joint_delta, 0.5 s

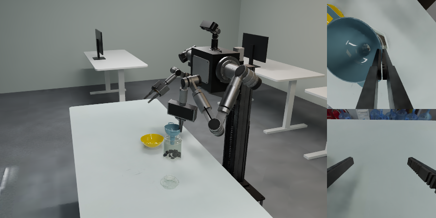R joints 64 -70 -68 -139 29 64 2, 316 -398 187, 80 1 -60, 0 -100 -1, 92. L joints -127 -73 145 -128 -56 113 53, 304 201 189, -5 -23 -97, -69 71 -14, 2. Camera 953 1673 902, -33 -88 -34, -94 35 0

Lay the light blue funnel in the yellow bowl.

R506498498499497507500500 L458488478491448526472498
